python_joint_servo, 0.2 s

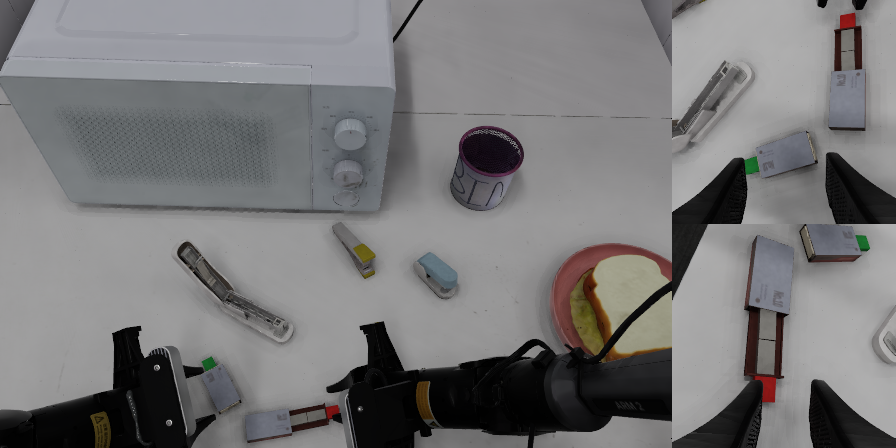R joints 42 103 -32 -50 -23 -16, 212 -15 39, 20 64 -74, 88 21 42, 26. L joints -33 73 -13 63 -12 -18, 198 142 91, 46 -48 -75, -89 -30 -35, 43. Camera 5 6 708, 56 -1 -83, 1 -100 2
right.servo_j([0.730, 1.805, -0.562, -0.875, -0.409, -0.279])
right.gripper.move(0.026)
left.servo_j([-0.567, 1.276, -0.219, 1.101, -0.208, -0.320])
left.gripper.move(0.043)

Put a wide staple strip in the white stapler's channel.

right.servo_j([0.887, 1.754, -0.630, -0.533, -0.125, -0.532])
right.gripper.move(0.027)
left.servo_j([-0.679, 1.095, -0.271, 0.692, 0.177, -0.113])
left.gripper.move(0.044)
